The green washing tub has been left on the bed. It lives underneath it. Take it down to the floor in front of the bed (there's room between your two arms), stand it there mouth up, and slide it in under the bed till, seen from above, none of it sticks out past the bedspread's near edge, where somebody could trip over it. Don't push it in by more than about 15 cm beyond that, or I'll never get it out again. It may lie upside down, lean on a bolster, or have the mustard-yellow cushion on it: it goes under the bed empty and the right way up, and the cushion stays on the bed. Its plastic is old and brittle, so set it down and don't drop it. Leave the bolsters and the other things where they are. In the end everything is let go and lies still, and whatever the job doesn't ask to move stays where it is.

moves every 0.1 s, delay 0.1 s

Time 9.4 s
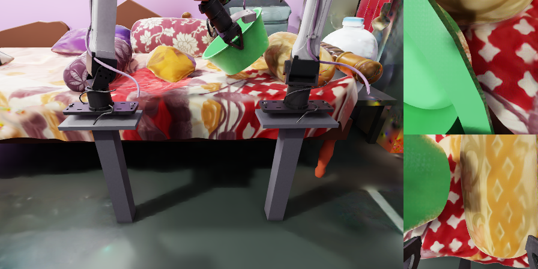C530 R578504481500589545600501498090 L531537466561575525517518403006

L432484438502497518494
L427499439501496522494
L425510437500495525494
L424513436500494526494
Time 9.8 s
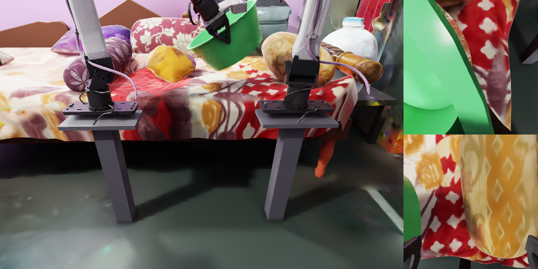C530 R578504481500589545600501498090 L518532447553581524510522403006

L431513434500493526494
L437512434501492526494
L449513433503491526494
L457512433504489525494
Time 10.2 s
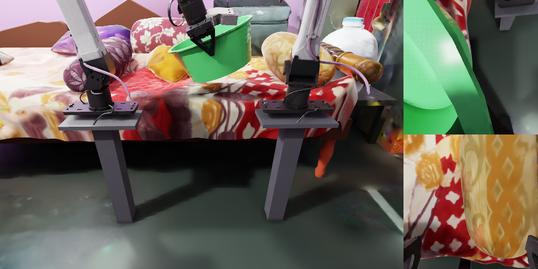C530 R578504481500589545600501498090 L504537416534592518499519402006

L470508434506488524494
L477506436507487522494
L479504439509487520494
L478503441509488518494
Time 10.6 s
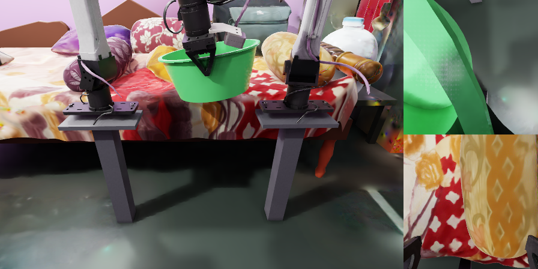C530 R578504481500589545600501498090 L503541389517597516495517402006

L476509449509489515494
L474516455509489512494
L473534473510490511494
L476548485510491509494
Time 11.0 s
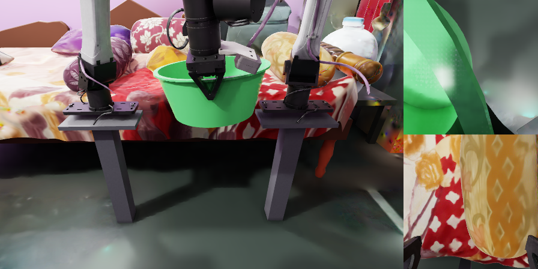C530 R578504481500589545600501498090 L503548363509598516497516401006

L481563499509492507494
L483575509509493506494
L486582514509494505494
L488584514508495504494
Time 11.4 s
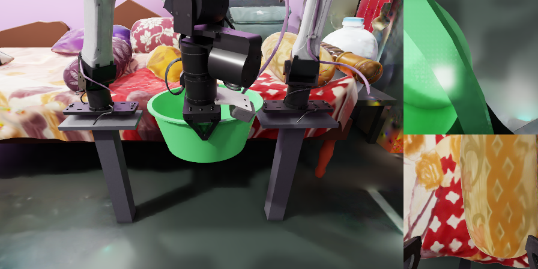C530 R578504481500589545600501498090 L501568359505598518499518402006

L491584513507496503494
L492584512506497502494
L492584513506497502494
L491584514506497502494
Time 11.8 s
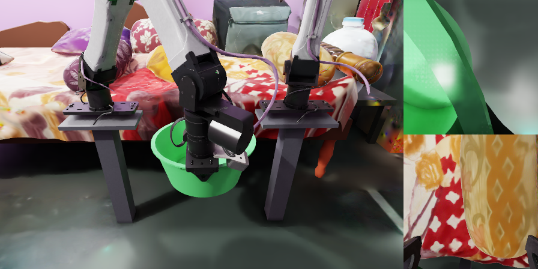C530 R578504481500589545600501498090 L500600359504598518501518402006

L490584514507497503494
L489584515507497503494
L490580514507497503494
L492575512506497502494
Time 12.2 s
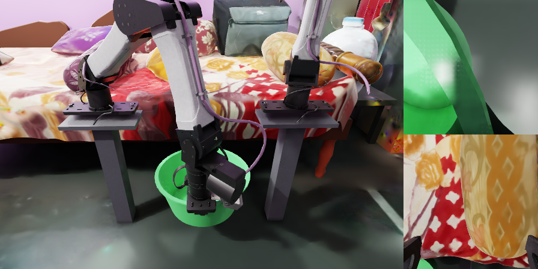C530 R578504481500589545600501498090 L499630360504598519501519402006

L493565512506497502494
L491557514507497503494
L487542516508497505494
L485531519509497506494
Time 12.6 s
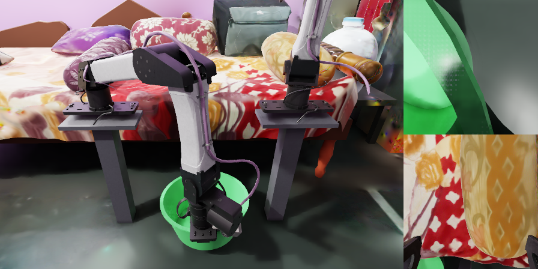C530 R578504481500589545600501498090 L502651358507598516501516401006

L482515521510497506494
L481506522510497507494
L480501523511497507494
L479500524511497508494
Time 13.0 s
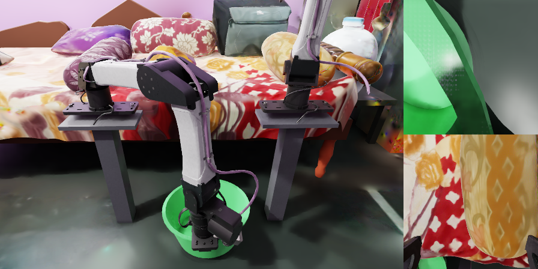C530 R578504481500589545600501498090 L503655357508599515502515401006

L479500524511497508494
L478500525511497508494
L479500524511498508494
L480500523511499508494
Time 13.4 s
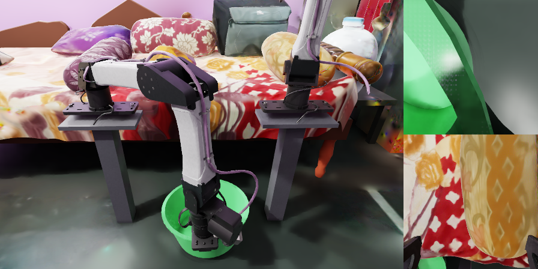C530 R578504481500589545600501498090 L502655357508599515503515401006

L483499521510499507494
L487498517508500505494
L491498511506500504494
L494498507504501502494
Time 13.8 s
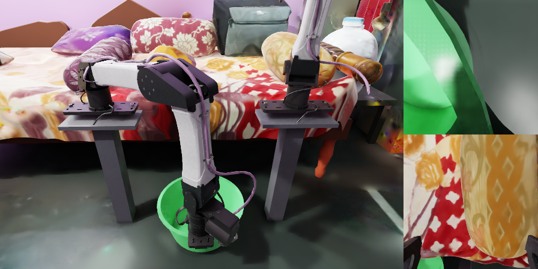C530 R578504481500589545600501498090 L498655362502597522503522403006

L496499504
L498499502
hold
hold
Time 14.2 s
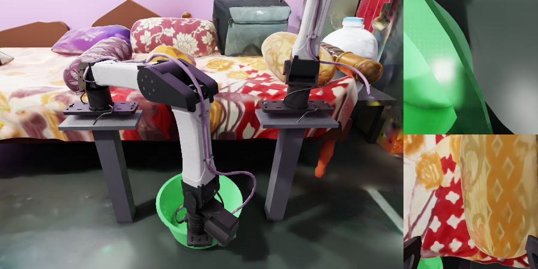C530 R578504481500589545600501498090 L497655363501597524503524403006

hold
L499503500
L499506499
L499508499
L500510499
L502510498
L504509496
L505509496
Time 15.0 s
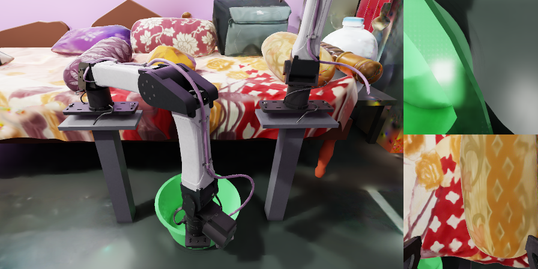C530 R578504481500589545600501498090 L496658364500597525502525403006

L504509496
L503509497
L503510497
L503509497
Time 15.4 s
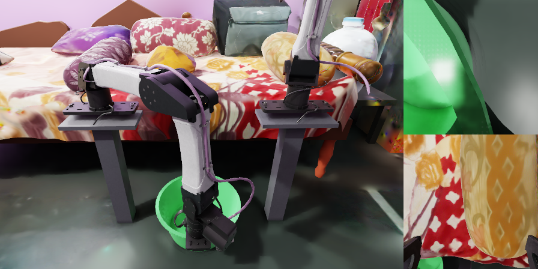C530 R578504481500589545600501498090 L496661364500597525502525403006

L504509496
L504508496
L504509496
L500500500500500500494
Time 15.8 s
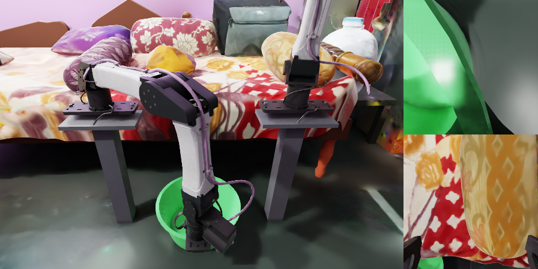C530 R578504481500589545600501498090 L496662363500597526502526404006

hold
hold
hold
hold
